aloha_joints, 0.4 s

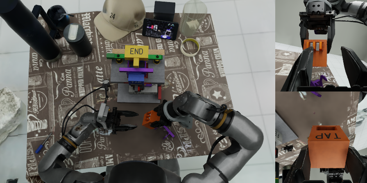R joints -87 -65 57 -20 -98 -72 -38, 210 -38 155, -13 53 -84, -94 19 27, 44. L joints -21 59 -39 -12 -76 -7 -62, 202 26 170, -2 -96 28, -96 10 26, 37. Camera 103 1 873, 27 2 -96, 1 -100 -2
[-0.362, 1.030, -0.674, -0.204, -1.321, -0.122, -1.077, 0.45, -1.515, -1.140, 0.989, -0.355, -1.707, -1.248, -0.670, 0.54]

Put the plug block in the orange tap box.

[-0.362, 1.031, -0.671, -0.202, -1.325, -0.124, -1.077, 0.45, -1.590, -1.244, 1.339, -0.181, -1.918, -1.260, -0.762, 0.00]
